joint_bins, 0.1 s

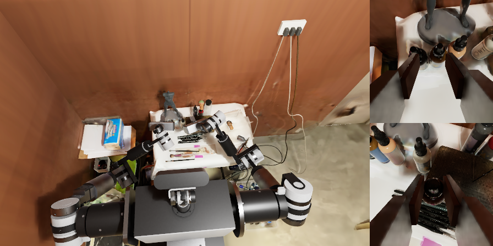R joints 147 -97 -119 -91 15 106 19, 561 -88 120, 58 20 -79, 34 -94 0, 19. L joints -127 -107 153 -96 7 108 -57, 580 80 121, 61 -5 -79, -9 -100 -1, 28. Camera -163 -2 1285, 53 -4 -84, -8 -100 -1

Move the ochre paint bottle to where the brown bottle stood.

132 119 124 143 123 120 132 22 131 138 126 112 125 131 134 95
